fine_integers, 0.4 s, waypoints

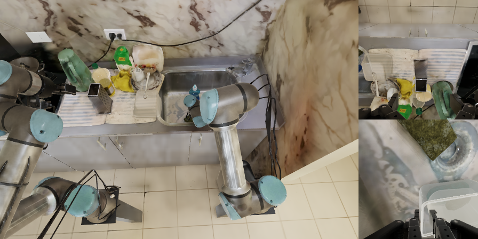R 567 -248 91, 13 -52 -85, 97 -10 21, 21. L 378 443 650, 48 0 -88, 0 100 0, 88. Camera -122 -4 1257, 50 -2 -86, -5 -100 -1
56654,-24797,9086,19889,17013,-3307,2087,37759,44305,65029,-75,26440,-32,8759

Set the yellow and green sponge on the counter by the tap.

56194,-23331,11610,19895,17019,-3323,2073,37759,44308,65028,-75,26440,-30,8760
